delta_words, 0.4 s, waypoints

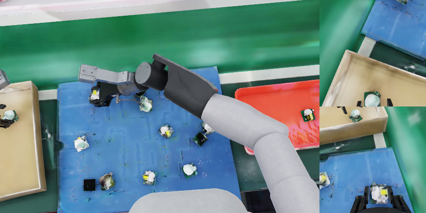R -201 1023 366, -70 71 5, 8 1 100, 36. L -475 1029 307, 30 94 17, 51 0 -86, 53. Camera 1085, 0 95 31, 100 0 0

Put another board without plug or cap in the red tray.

R right 20 up 18 near 2 tipaway 0 close 36 L right 8 up 25 near 3 tipaway 0 open 17
